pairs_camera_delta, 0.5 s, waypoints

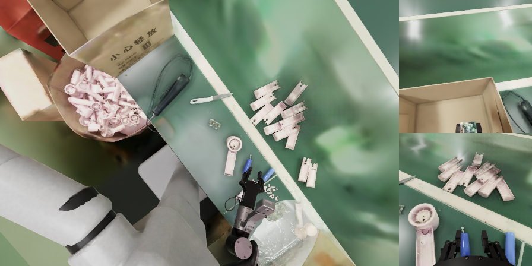R 214 156 690, 35 -82 45, 91 42 4, 34. L -255 -397 417, 51 -34 79, 50 87 6, 27. Camera 762, 1 7 -100

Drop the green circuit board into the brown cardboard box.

R: position x=+0 y=+0 z=+0 grip=+1 | L: position x=-2 y=+0 z=+0 rotation rx=+0.2 ry=-0.2 rz=-0.4 grip=+19
